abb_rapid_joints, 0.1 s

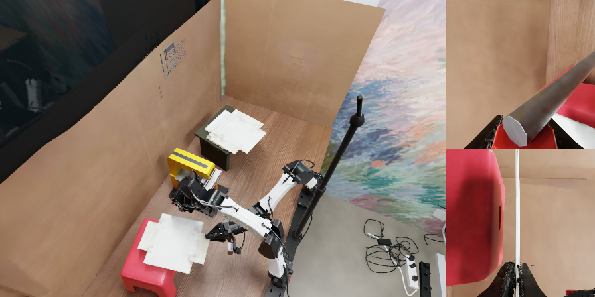R joints 63 121 79 40 18 -90, 334 276 250, 70 71 1, -1 0 100, 2. L joints -4 105 113 -48 -2 87, 514 218 334, 76 -3 -64, -64 1 -77, 29. Camera 106 617 1367, 26 -55 -79, -90 -43 0
T_ROB_R: MoveAbsJ [63.3,121.2,79.3,40.0,18.4,-90.3], vmax, fine, tool0;
T_ROB_R: g_MoveTo 2.0;
T_ROB_L: MoveAbsJ [-4.1,105.0,113.0,-47.6,-1.8,87.4], vmax, fine, tool0;
T_ROB_L: g_MoveTo 29.1;

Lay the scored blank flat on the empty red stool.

T_ROB_R: MoveAbsJ [61.3,128.7,90.7,35.9,16.6,-90.4], vmax, fine, tool0;
T_ROB_R: g_MoveTo 0.0;
T_ROB_L: g_MoveTo 28.1;
